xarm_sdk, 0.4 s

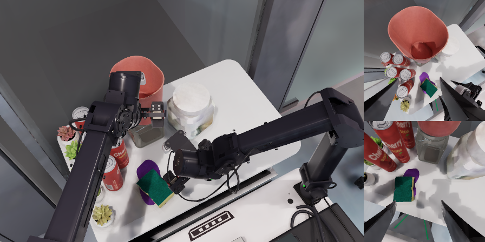R 212 -4 134, 54 16 -83, 29 -96 1, 87. L 330 73 294, 51 -27 -82, -47 -88 0, 87. Camera -153 191 1035, 47 -25 -85, -47 -88 0
right.set_servo_cartesian([211.9, -3.7, 134.5, 179.5, -34.4, 17.1])
right.set_gripper_position(841)
left.set_servo_cartesian([329.6, 72.8, 294.0, -180.0, -35.2, -27.9])
left.set_gripper_position(844)

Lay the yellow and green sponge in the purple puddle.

right.set_servo_cartesian([204.4, -33.4, 149.2, 179.0, -34.1, 17.6])
right.set_gripper_position(850)
left.set_servo_cartesian([329.5, 72.5, 294.0, -180.0, -35.2, -27.9])
left.set_gripper_position(850)
